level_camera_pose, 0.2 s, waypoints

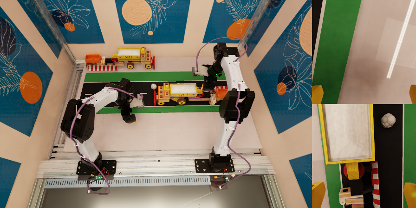R 257 769 589, -32 94 10, 4 -10 99, 87. L -144 892 452, 27 96 -3, 28 -11 -95, 92. Camera 943, 0 87 50, 100 0 0
R564692397468594510504490599087 L464723363527596497528489405092

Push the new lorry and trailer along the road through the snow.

R576694397479597509502492600086 L468718371521596518543507410093
